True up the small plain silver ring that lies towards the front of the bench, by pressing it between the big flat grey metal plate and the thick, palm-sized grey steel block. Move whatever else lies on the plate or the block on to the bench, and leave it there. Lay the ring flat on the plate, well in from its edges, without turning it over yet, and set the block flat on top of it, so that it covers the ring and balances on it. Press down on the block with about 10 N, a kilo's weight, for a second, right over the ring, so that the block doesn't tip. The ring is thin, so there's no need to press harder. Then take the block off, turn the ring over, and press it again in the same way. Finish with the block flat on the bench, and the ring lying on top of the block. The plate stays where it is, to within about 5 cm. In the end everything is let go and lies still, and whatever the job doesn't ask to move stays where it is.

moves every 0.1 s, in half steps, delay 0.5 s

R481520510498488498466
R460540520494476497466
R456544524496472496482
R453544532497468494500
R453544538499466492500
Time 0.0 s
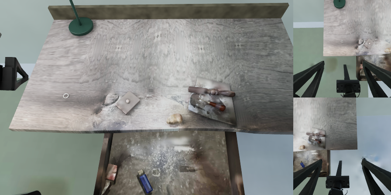C560 R610596308503589546600501493090 L413595320503587548600500494090

R457538538501468494500
R455542538499466494500
R454544540501466494500
R455540536501468494500
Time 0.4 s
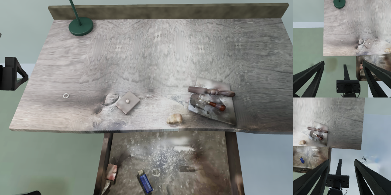C560 R604602308498591542600501502056 L413595320503587548600500494090

R453546536499466494500
R451546539499464494500
R455542536499468494500
R451546537499466494500
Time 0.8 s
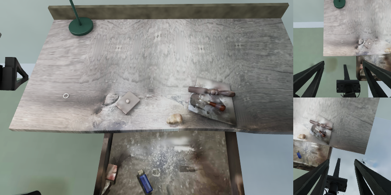C560 R596611312493592538598499520056 L413595320503587548600500494090

R447548537499464494500
R453542532500466496500
R449548533498464496500
R447550533498462496500
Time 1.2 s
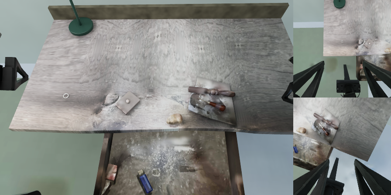C560 R589619316489594533593498537056 L413595320503587548600500494090

R448544529498466496500
R445546531498464498500
R441546534498462498500
R447538533500466500500
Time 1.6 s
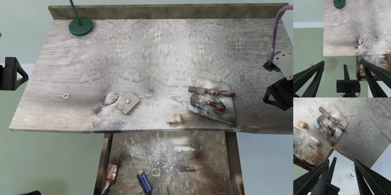C560 R582627320487595527586497552056 L413595320503587548600500494090

R441538538500464500500
R437536540502462500500
R441528540502466502500
R447536533500468502500
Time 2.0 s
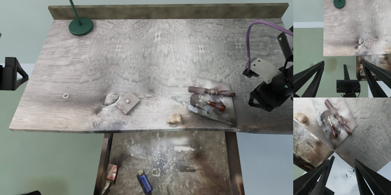C560 R576635323486597521577498564056 L413595320503587548600500494090

R456536528500472502500
R460534526500476502500
R466526519500480504500
R473520517502486504500
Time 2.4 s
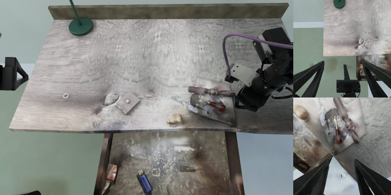C560 R567645327485598514563499577056 L413595320503587548600500494090

R479516514503490506500
R481516512503492506500
R483520508500492504500
R484522503498494504500
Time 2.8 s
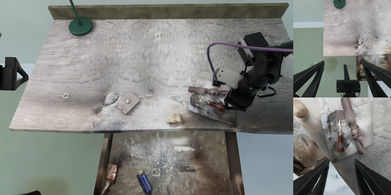C560 R562652330485598509553500585056 L413595320503587548600500494090

R484526499498494504500
R486528497496494502500
R485526493496494502500
R487520495496494502500
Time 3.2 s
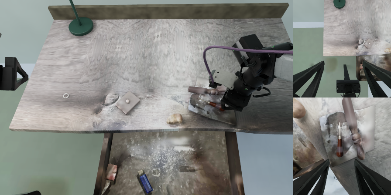C560 R561655332484598510550499586056 L413595320503587548600500494090

R489514493496496502500
R489510495496496502500
R491510493496496502500
R491512493496496502500
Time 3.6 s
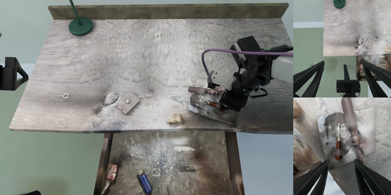C560 R560657333484598511549498587056 L413595320503587548600500494090

R491510493496496502500
R491510491496496502500
R491510491496496502500
R491510491496496502500
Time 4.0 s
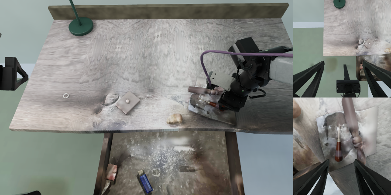C560 R560658333484598511549498587056 L413595320503587548600500494090

R491508493496496502500
R491508493496496502500
R491508493496496502500
R491508493496496502500
R487524489496502502500
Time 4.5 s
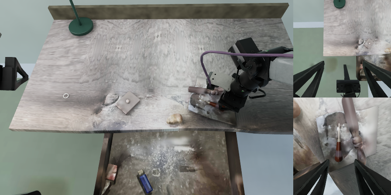C560 R560658333484598511549498587056 L413595320503587548600500494090

R483542488496508502500
R485550487496508502500
R487548495496508502500
R494542501496506502500
R496536502496504502500
R498534496494504501500
R497530494494504501500
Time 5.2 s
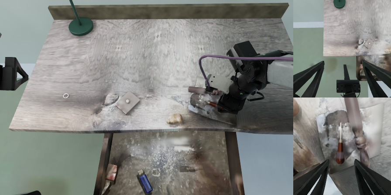C560 R559660332484598511549498587056 L413595320503587548600500494090

R497530494494502501500
R497530494494502501500
R499530494494502501500
R498518498498502502500
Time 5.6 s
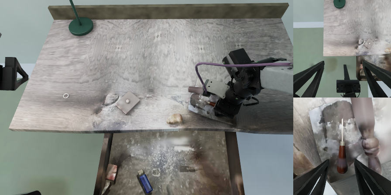C560 R558667331484598510551500586056 L413595320503587548600500494090

R496508500500502502500
R496508500500502502495
R498508500500502502495
R498508500500502502490
R500510498500502500490
R500508498498502500490
R502510498498502500490
R502510498498502498490
R502510496498502498490
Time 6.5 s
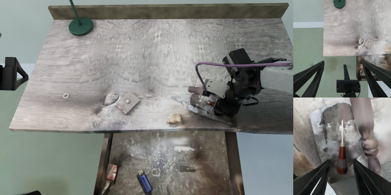C560 R558667331483598510551500586051 L413595320503587548600500494090

R504510496498502498490
R504510496498502498490
R504510496498502498490
R504510496498502498490
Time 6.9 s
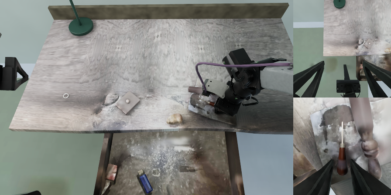C560 R557667332482598510551500586035 L413595320503587548600500494090

R504510496498502498490
R506510495498504496495
R504510496498502496495
R504508496498502498495
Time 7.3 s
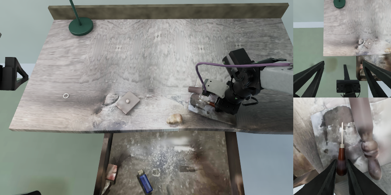C560 R557667332481598511551500586022 L413595320503587548600500494090

R504510496498502498505
R504510496
R504510496
R504508496
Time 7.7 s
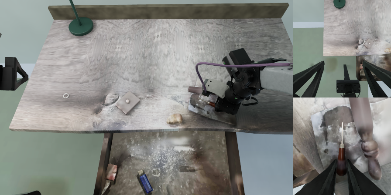C560 R557667332481598511551500586021 L413595320503587548600500494090

R504508496
R504510496
R504508496
R504508496
R504508496
R504508496
R504508496
R504508496
R504468496500502500500
R504428496504502500500
R517398508504506500500
R528368525506510501500
R536384559510516503500
R547418572508520503500
R553456569504520502500
R536480545498514500500
R532494545498514500500
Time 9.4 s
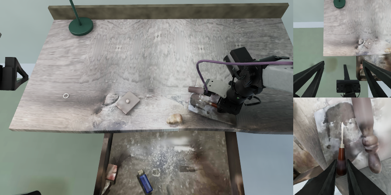C560 R558663331483598509552501586021 L413595320503587548600500494090

R535488553498516500500
R541482577504518502500
R532478559504514502500
R537482555502516502500
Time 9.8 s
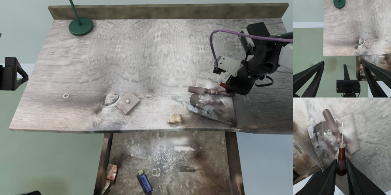C560 R564651342483597517559497581021 L413595320503587548600500494090

R537484557502516502500
R539484571504518502500
R541498571502518502500
R546508564498520500500
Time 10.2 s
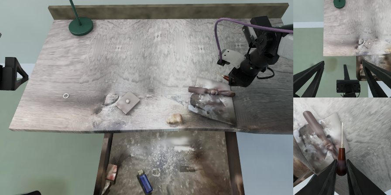C560 R569653350484597516565498576021 L413595320503587548600500494090

R534506543498514500500
R520518520496510500500
R510524503494506501500
R507522505
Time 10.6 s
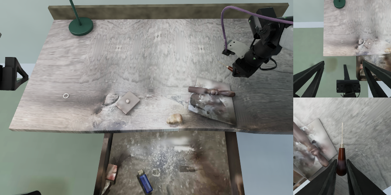C560 R575654360485597519571497570021 L413595320503587548600500494090

R505526506
R503522506500500500500
R501518506
R501516506500500500500
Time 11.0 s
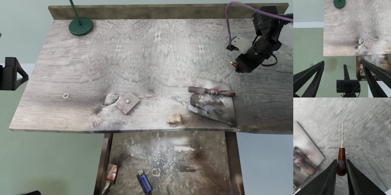C560 R581658368487597519577498564021 L413595320503587548600500494090

R501514506
R503512506
R502512504
R502514504500500502500
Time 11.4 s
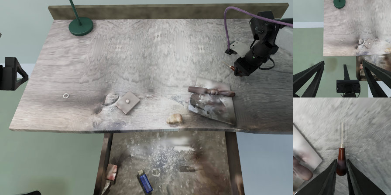C560 R581663368488598516577499563021 L413595320503587548600500494090

R500510504
R501504506
R500500504
hold
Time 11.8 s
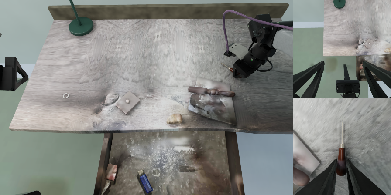C560 R581666368488598516578500563021 L413595320503587548600500494090

hold
hold
R500500502498500500524
R500500502498500500524
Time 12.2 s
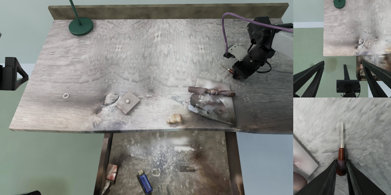C560 R581668368488598516578500563021 L413595320503587548600500494090

R500498502498500500515
hold
hold
hold
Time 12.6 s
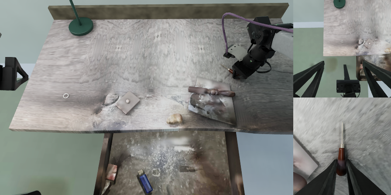C560 R581668368488598516578500563025 L413595320503587548600500494090

R498462502504500502500
R498424504508500501500
R490392499512494501511
R479364494516486501511
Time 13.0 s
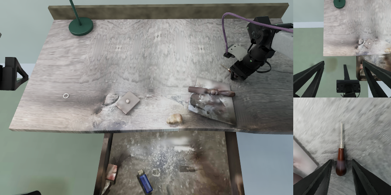C560 R581668368488598516578499563044 L413595320503587548600500494090

R460372482514472497507
R443390473512460495500
R426422463505452493500
R424448455501448492500
